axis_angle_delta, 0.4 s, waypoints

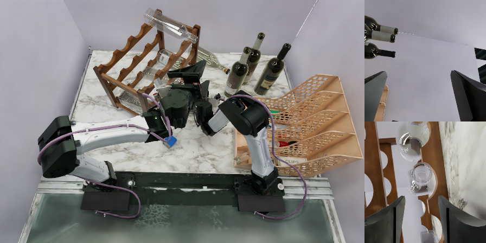R 436 -12 61, 97 16 -18, -17 -6 -98, 47. L 294 -48 345, 97 -25 3, 4 25 97, 87. Camera -146 20 843, 47 -1 -88, 2 -100 2

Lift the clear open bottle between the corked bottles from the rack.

right position: 4.6 0.5 -1.2; rotation: -0.13 -0.01 -0.99 2.8; gripper: 4.6
left position: 2.5 -0.7 0.8; rotation: -0.83 0.05 -0.56 1.9; gripper: 8.7
